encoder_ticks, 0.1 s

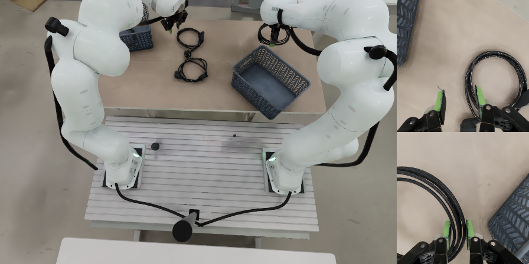R joints 7 10 4 -112 -9 118 118, 575 -324 99, -3 -12 -99, -98 18 1, 22. L joints -23 20 0 -99 16 126 -65, 644 180 100, 21 15 -97, 58 -81 0, 46. Camera -232 20 933, 35 1 -94, 4 -100 0
2130,2164,2088,778,1950,3396,3388,22,1787,2274,2046,920,2226,3482,1310,46

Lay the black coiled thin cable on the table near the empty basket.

2117,2142,2073,721,1949,3434,3392,0,1773,2290,2047,920,2236,3495,1271,46
